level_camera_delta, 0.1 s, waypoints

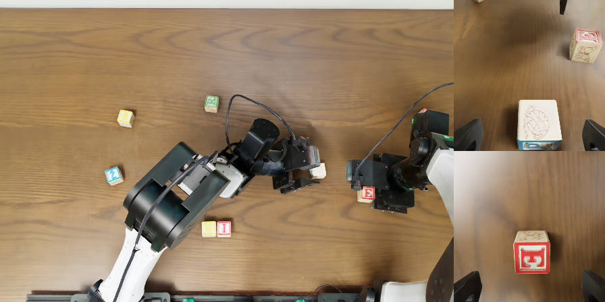R 320 855 207, -17 99 1, 12 1 99, 69. L 194 887 267, 90 42 5, 6 -1 -100, 70. Camera 920, 0 95 33, 100 0 0

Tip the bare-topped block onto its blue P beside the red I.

R500501500500500500501 L508508497500499500501
